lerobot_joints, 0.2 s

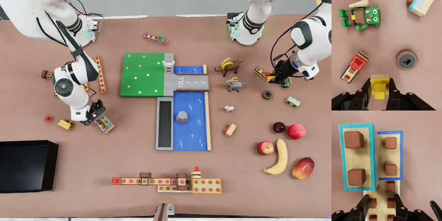R joints 9 23 8 -127 -6 150 -23, 521 -359 31, 0 0 -100, 71 -71 0, 46. L joints 8 -11 4 -159 -13 143 -57, 346 586 96, -7 -16 -98, 98 -17 -5, 31. Camera 855 34 1047, -33 -1 -94, 0 100 -2
{"right_j1.pos": 9.2, "right_j2.pos": 23.1, "right_j3.pos": 7.7, "right_j4.pos": -126.9, "right_j5.pos": -5.9, "right_j6.pos": 149.7, "right_j7.pos": -22.6, "right_grip.pos": 51, "left_j1.pos": 7.9, "left_j2.pos": -10.5, "left_j3.pos": 4.5, "left_j4.pos": -159.4, "left_j5.pos": -12.7, "left_j6.pos": 142.8, "left_j7.pos": -57.3, "left_grip.pos": 35}

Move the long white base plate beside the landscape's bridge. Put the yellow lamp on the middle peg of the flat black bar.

{"right_j1.pos": 9.2, "right_j2.pos": 23.1, "right_j3.pos": 7.7, "right_j4.pos": -126.8, "right_j5.pos": -5.9, "right_j6.pos": 149.7, "right_j7.pos": -22.6, "right_grip.pos": 6, "left_j1.pos": 7.6, "left_j2.pos": -15.6, "left_j3.pos": 6.7, "left_j4.pos": -162.4, "left_j5.pos": -9.9, "left_j6.pos": 139.4, "left_j7.pos": -43.4, "left_grip.pos": 0}
